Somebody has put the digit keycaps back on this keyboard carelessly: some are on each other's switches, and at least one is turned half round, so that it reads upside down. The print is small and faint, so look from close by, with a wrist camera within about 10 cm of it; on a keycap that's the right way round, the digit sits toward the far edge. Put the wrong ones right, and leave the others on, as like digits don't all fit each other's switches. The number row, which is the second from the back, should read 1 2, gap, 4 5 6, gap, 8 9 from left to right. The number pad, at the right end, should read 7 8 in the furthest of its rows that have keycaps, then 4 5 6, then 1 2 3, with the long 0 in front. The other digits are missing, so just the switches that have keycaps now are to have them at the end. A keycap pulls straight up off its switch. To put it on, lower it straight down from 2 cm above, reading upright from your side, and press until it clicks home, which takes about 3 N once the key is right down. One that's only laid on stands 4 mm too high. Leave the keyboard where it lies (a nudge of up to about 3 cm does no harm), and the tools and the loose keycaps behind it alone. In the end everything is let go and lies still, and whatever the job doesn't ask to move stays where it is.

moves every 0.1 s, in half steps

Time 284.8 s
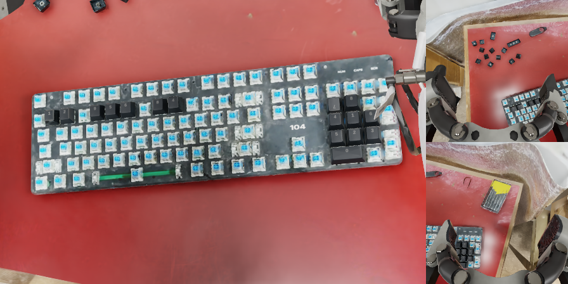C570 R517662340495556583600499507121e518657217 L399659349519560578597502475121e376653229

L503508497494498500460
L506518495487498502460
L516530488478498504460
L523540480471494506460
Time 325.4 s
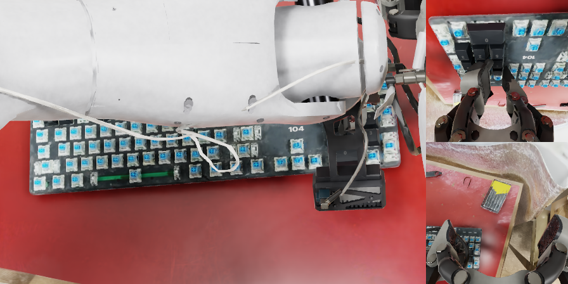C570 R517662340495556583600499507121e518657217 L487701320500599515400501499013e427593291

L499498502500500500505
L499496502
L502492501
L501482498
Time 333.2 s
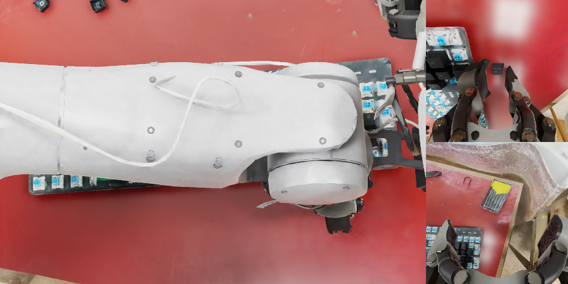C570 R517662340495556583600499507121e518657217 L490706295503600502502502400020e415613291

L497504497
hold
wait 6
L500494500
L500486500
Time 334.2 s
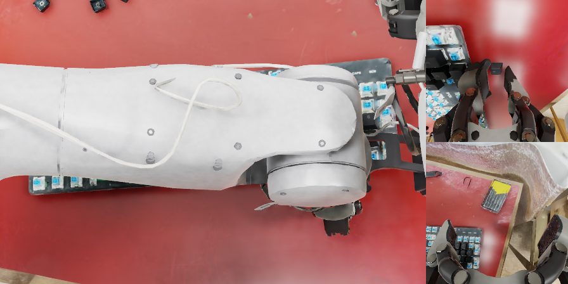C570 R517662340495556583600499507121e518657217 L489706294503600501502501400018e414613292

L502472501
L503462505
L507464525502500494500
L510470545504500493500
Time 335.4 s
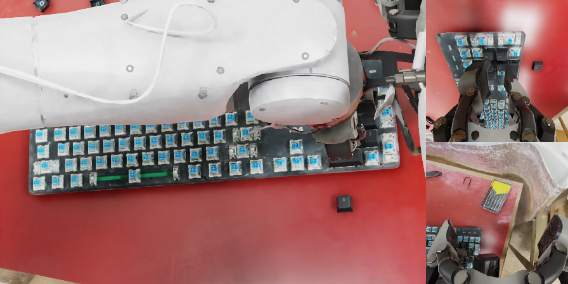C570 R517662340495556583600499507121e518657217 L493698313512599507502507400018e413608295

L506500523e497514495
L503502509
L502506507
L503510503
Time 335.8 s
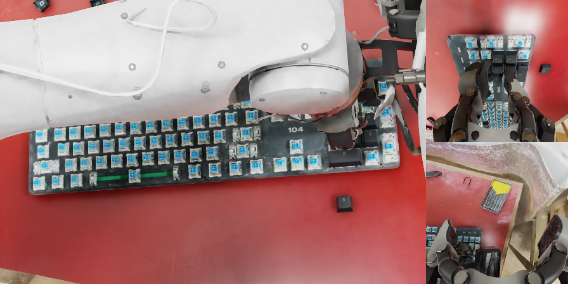C570 R517662340495556583600499507121e518657217 L493698316513599508502508400018e413610294

L502512501
L500510500
L500508500
L502506501
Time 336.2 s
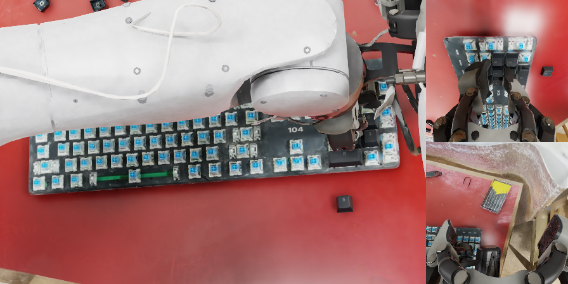C570 R517662340495556583600499507121e518657217 L493700316513599508502508400018e413610293

hold
hold
hold
hold
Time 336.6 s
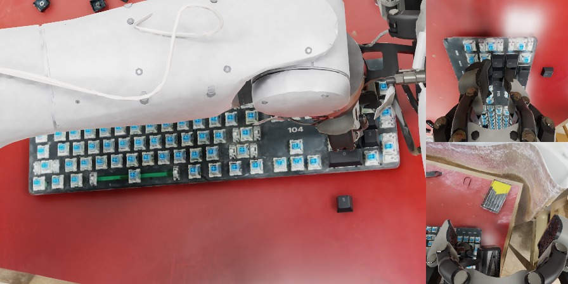C570 R517662340495556583600499507121e518657217 L493701316513599508502508400018e414611293

L500500500501500498491
L500500500501500498491
L498500499500500500495
hold
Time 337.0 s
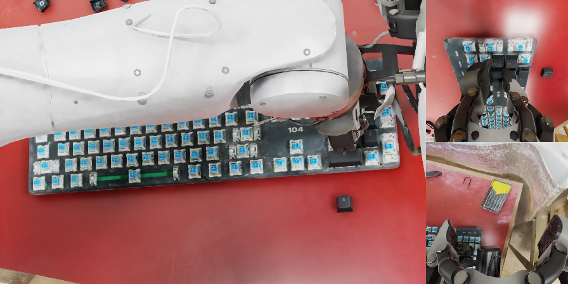C570 R517662340495556583600499507121e518657217 L494701316514599508502508400014e413611293

hold
L500500500500500500504
L499496502
L499494502
L499488502
L499482502
L501474502
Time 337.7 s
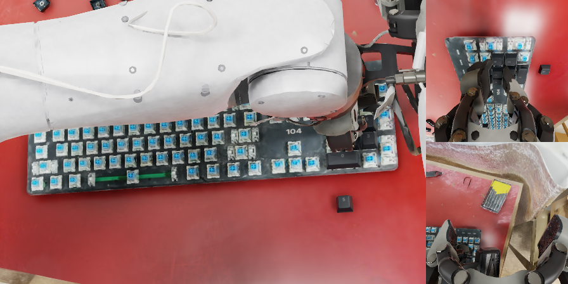C570 R517662340495556583600499507121e518657217 L493699315513599508502507400013e413610294

L501472502
L504480501
L503490503
L504496501
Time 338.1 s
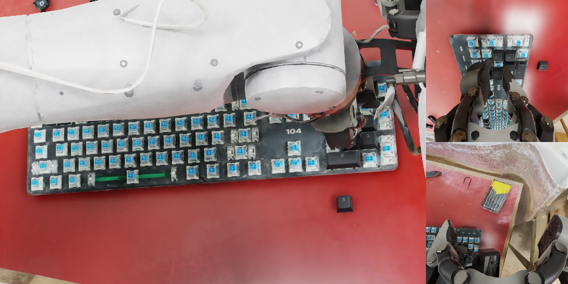C570 R517662340495556583600499507121e518657217 L493696315513599508502508400013e412609295

L503496503
L503496503
L504496501
L504496501
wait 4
L492498491
L486496485
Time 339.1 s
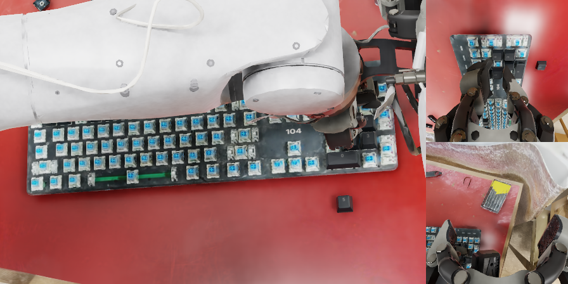C570 R517662340495556583600499507121e518657217 L493695314514599508502508400013e411609295

L482496482
L488498490
L490502493
L490504493
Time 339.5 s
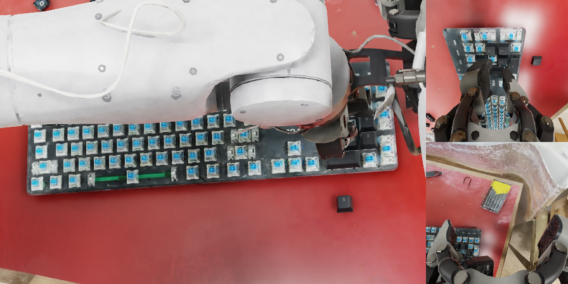C570 R517662340495556583600499507121e518657217 L491695312514599508502508400013e408609296

L486506490
L487508488
L485508487
L490508491
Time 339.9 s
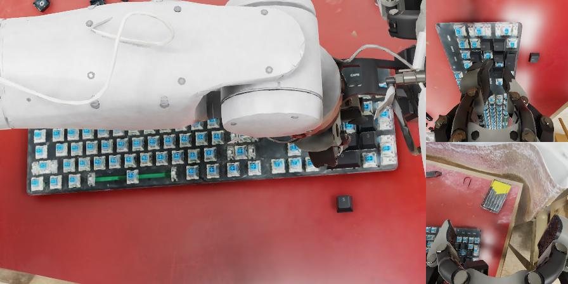C570 R517662340495556583600499507121e518657217 L489695310514599508502508400013e406609297

L493506496
L496504499
L496504499
L496504499
L496504499
L496502499
hold
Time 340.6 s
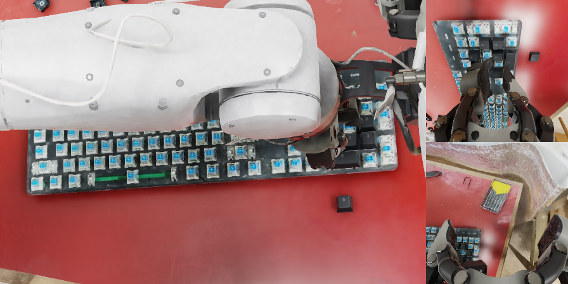C570 R517662340495556583600499507121e518657217 L489696310514599508502508400013e405609297

hold
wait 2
L500508500
L498514499
L500516500
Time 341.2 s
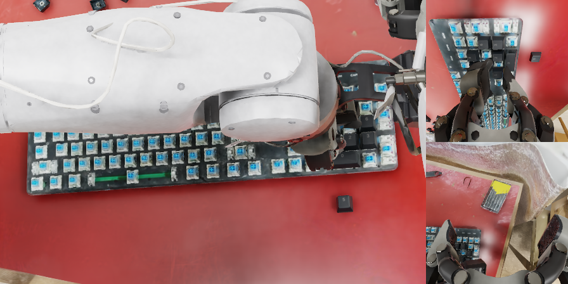C570 R517662340495556583600499507121e518657217 L488698310514599508502508400013e405610297

L502514499
L502514501
L500516500
L500514500
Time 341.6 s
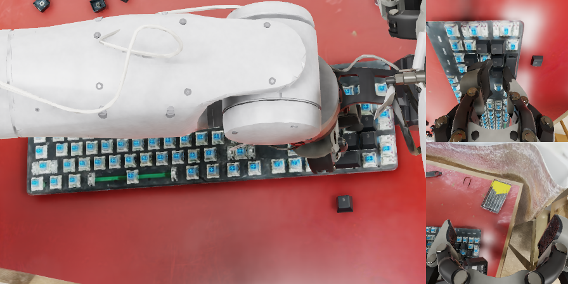C570 R517662340495556583600499507121e518657217 L488700310514599508502508400013e406611296

L500514500
L500512500
L500510500
L500506500
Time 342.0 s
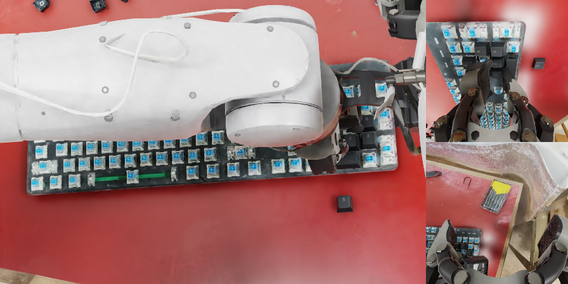C570 R517662340495556583600499507121e518657217 L488702310514599508502508400013e407612295

hold
L500500500500500500514
L498498499
L498494499
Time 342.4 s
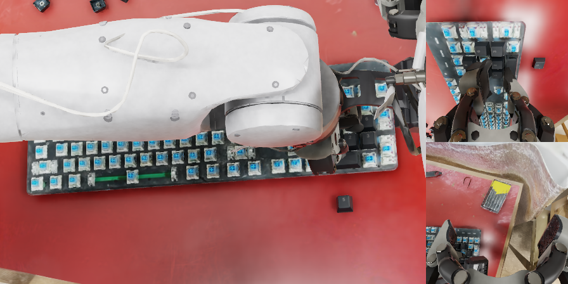C570 R517662340495556583600499507121e518657217 L488702310514599508502508400017e406612295

L500492500
L500482500500500500496e494504500
L500474500e491500503
L502482499
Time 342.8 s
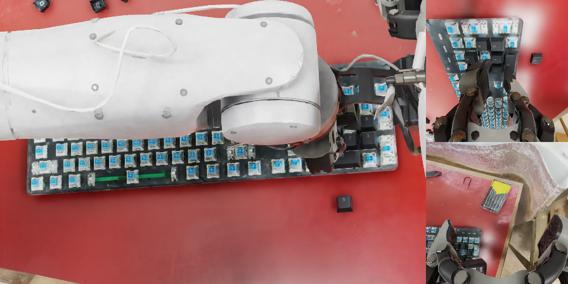C570 R517662340495556583600499507121e518657217 L488699310513599508502508400016e405612296

L502492499
L501496502
L501496502
L501496502
L501496502
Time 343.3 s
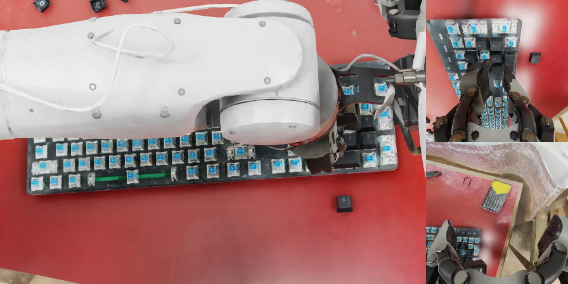C570 R517662340495556583600499507121e518657217 L488698310514599508502508400015e405612296

L501498502
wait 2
L502496486498500501500
L505496470
L509500457496500501500
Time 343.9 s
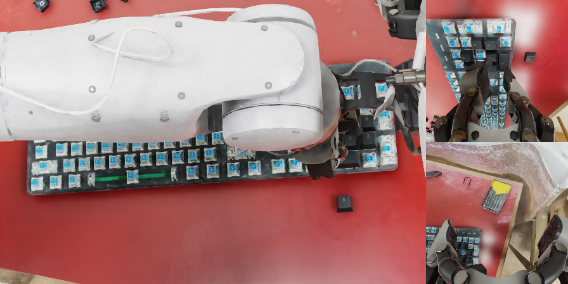C570 R517662340495556583600499507121e518657217 L489697307513599507503507400015e405612296

L508506452493502502500
L506508458493502502500
L504508466
L502508471497500503500
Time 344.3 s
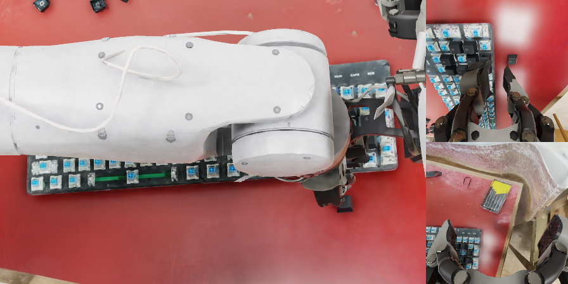C570 R517662340495556583600499507121e518657217 L490698300512599504502504400015e406613295

L502506480
L503506484
L500510485
L501510482498500501500
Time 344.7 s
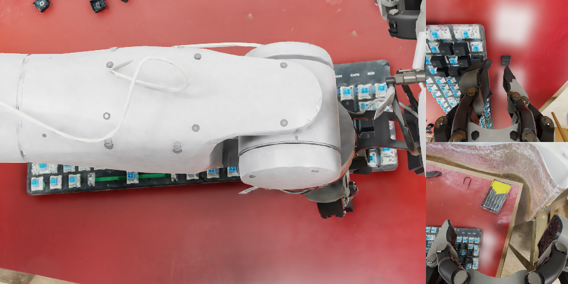C570 R517662340495556583600499507121e518657217 L490699297511599503502503400015e407614294

L501510482
L501510484
L500508487
L501504490
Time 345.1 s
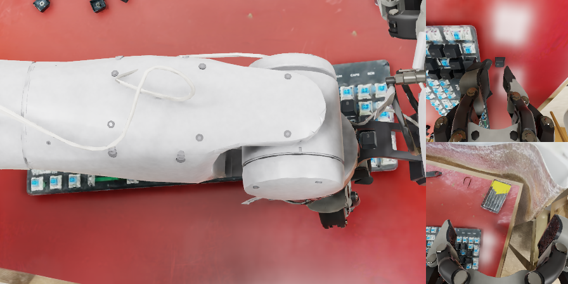C570 R517662340495556583600499507121e518657217 L490700295510599502503502400015e408614293

L502504494e503492503
L501504496e503492503
hold
hold
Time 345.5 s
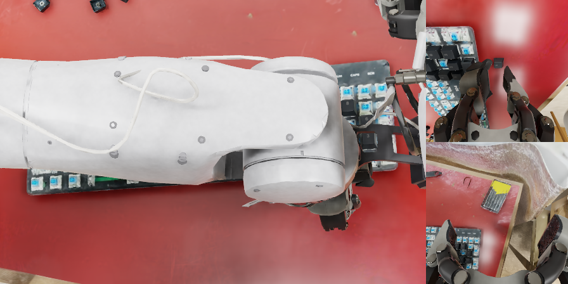C570 R517662340495556583600499507121e518657217 L490700295511599502502502400015e408614294

hold
hold
L499510498
L499518498
L499520498
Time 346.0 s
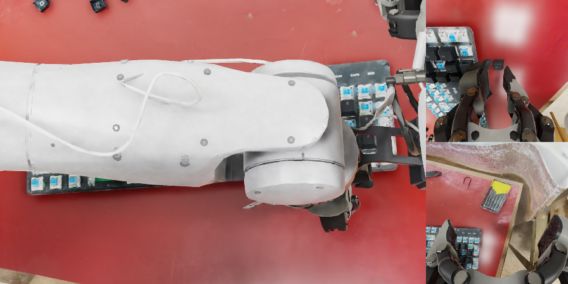C570 R517662340495556583600499507121e518657217 L490703295510599502503502400015e409614293

L501512498
L501510498
L501512498
L501516498
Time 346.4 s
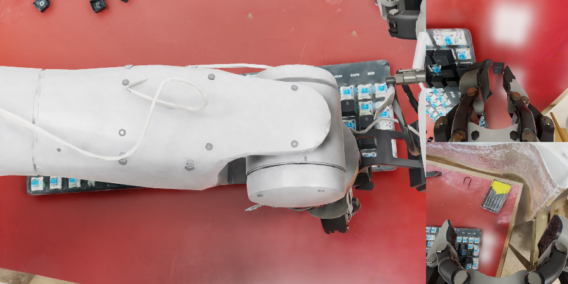C570 R517662340495556583600499507121e518657217 L490705295510599502503502400015e409615292

L501510498
L501508498
L501508498
L499506498
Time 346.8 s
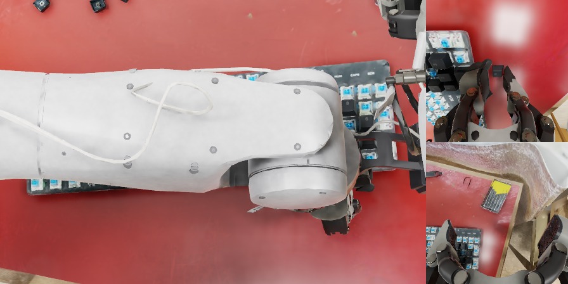C570 R517662340495556583600499507121e518657217 L490706295510599502503502400015e410616292

hold
L500500500498502499494
L500500500498502499494
L500500500500500500495
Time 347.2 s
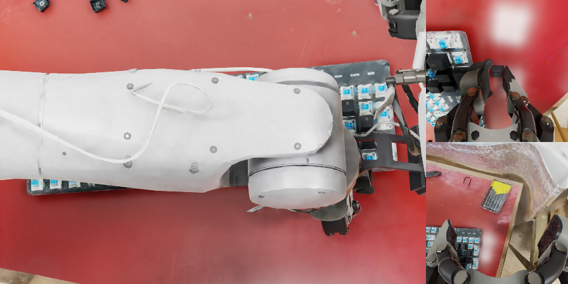C570 R517662340495556583600499507121e518657217 L490706294510599502502501400014e410616292

L500500500500500500495
hold
L500500500500500500504
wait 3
L500494500
L500486500
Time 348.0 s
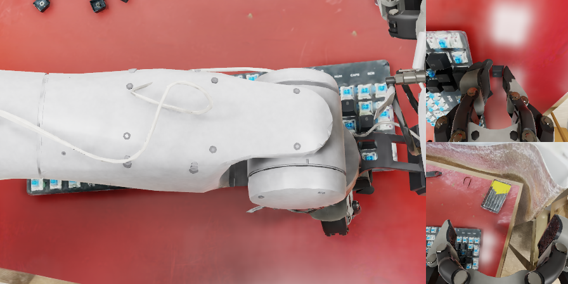C570 R517662340495556583600499507121e518657217 L490706294510599502502501400013e409616292

L499472502
L501460502
L506458523
L507462540504500499500
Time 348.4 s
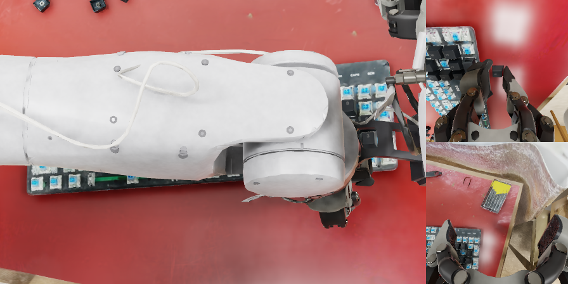C570 R517662340495556583600499507121e518657217 L490699296510599502502502400013e409613294

L508472559506498500500
L508482557506500500500
L506486550
L508488538
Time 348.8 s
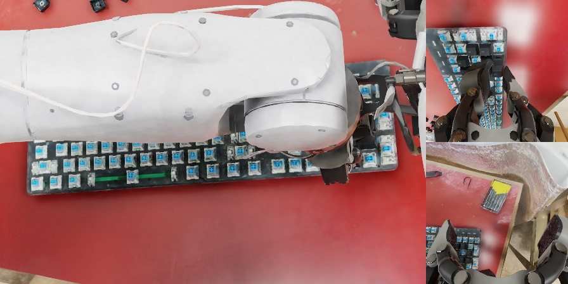C570 R517662340495556583600499507121e518657217 L491696307510599505502505400014e410610295

L507488533504500499500
L506492521
L506496516
L504500516
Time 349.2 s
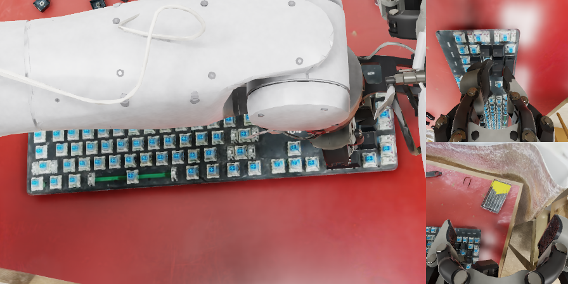C570 R517662340495556583600499507121e518657217 L492695311510599506502506400013e411609295

L503500518
L506500516
L506500516
L504500514502500501500
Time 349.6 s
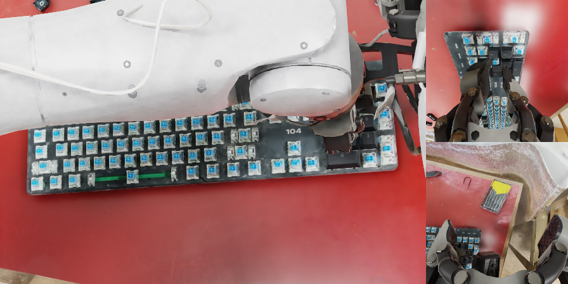C570 R517662340495556583600499507121e518657217 L492696314510599507502507400013e412609294

L503500509
L503498505
hold
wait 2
L501504502
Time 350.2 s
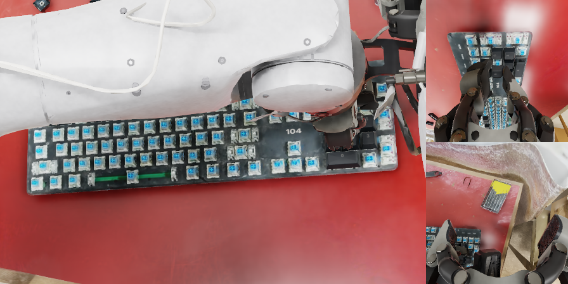C570 R517662340495556583600499507121e518657217 L493696315510599507502507400013e413609294

L501510502
L502514501
L501518498
L501518498
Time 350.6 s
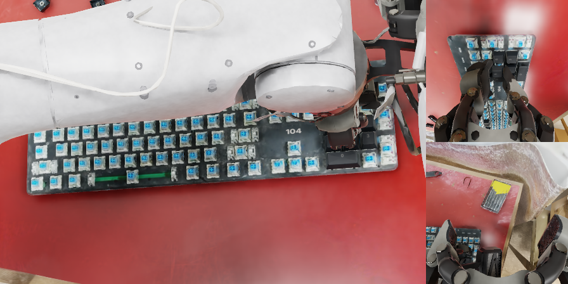C570 R517662340495556583600499507121e518657217 L493698315510599507501507400013e414609293

L499518498
L500516500
L500514500
L500510500
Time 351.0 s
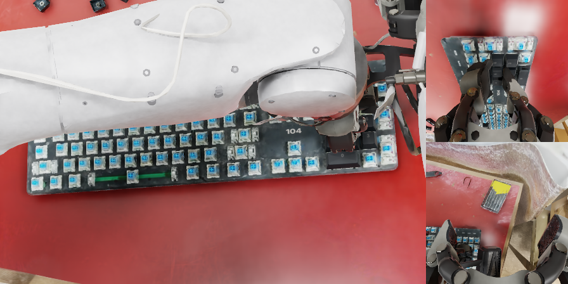C570 R517662340495556583600499507121e518657217 L493701315510599507501507400013e415611292

L500508500
L500506500
L500504500e497512497
L500502500502500499514e495510496
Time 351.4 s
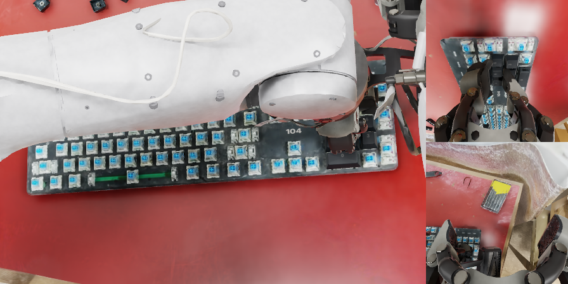C570 R517662340495556583600499507121e518657217 L493701315510599508501508400014e415611292

L500498500
L500494500
L501494498
L501484498500498500496
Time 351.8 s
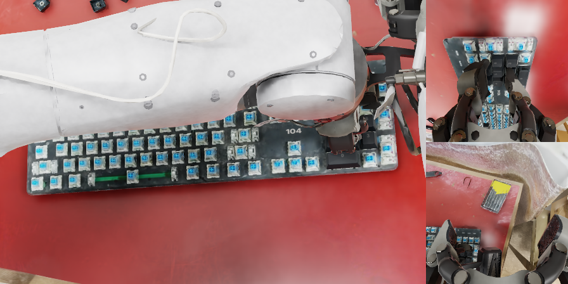C570 R517662340495556583600499507121e518657217 L493700315510599508501508400021e414611292

L499476498500498500495
L500482500
L499492502
hold
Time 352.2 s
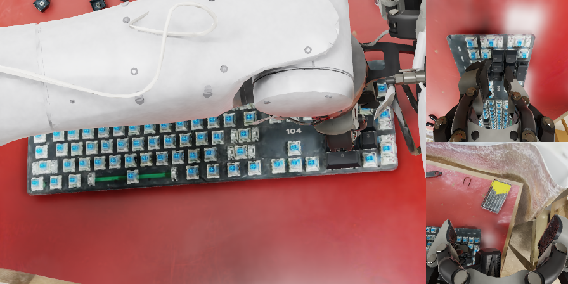C570 R517662340495556583600499507121e518657217 L493698315511599509502509400017e413610294

hold
hold
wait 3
L476470489499500498540
L451442477498500493540
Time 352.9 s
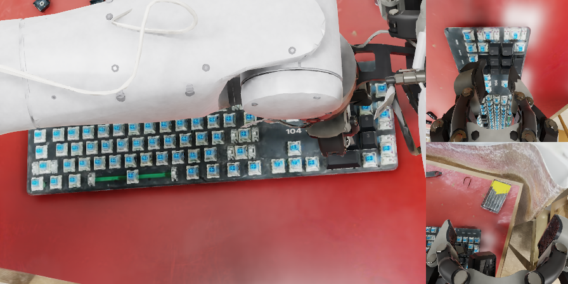C570 R517662340495556583600499507121e518657217 L489694313512599508502508400039e408610296

L440442478501502490530
L440454476501502490511
L465476483500502494500
L490492497
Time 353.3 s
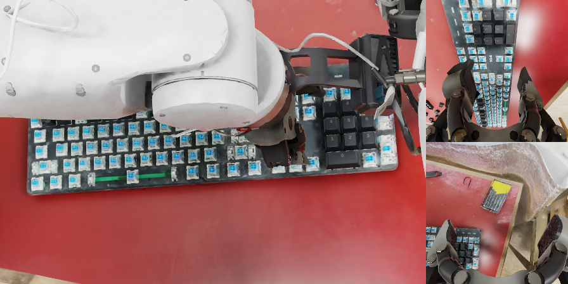C570 R517662340495556583600499507121e518657217 L480686310517598508502508400059e393607300

hold
hold
hold
hold
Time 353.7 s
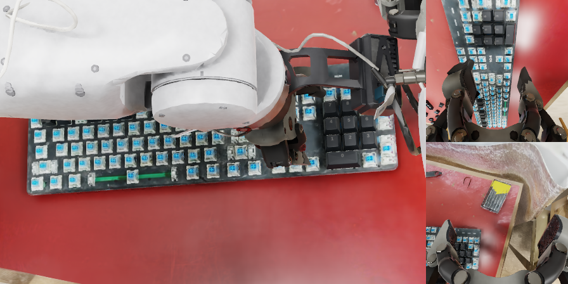C570 R517662340495556583600499507121e518657217 L480686310517598508502508400059e392607300

hold
hold
hold
hold
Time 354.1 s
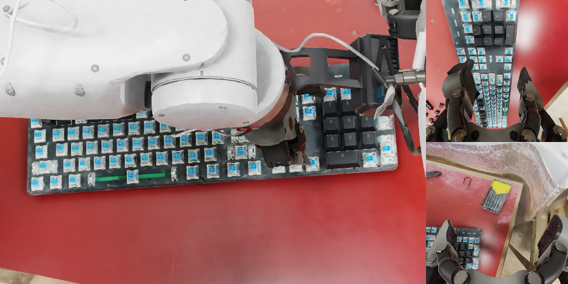C570 R517662340495556583600499507121e518657217 L480686310517598508502508400059e392607300

hold
hold
hold
hold
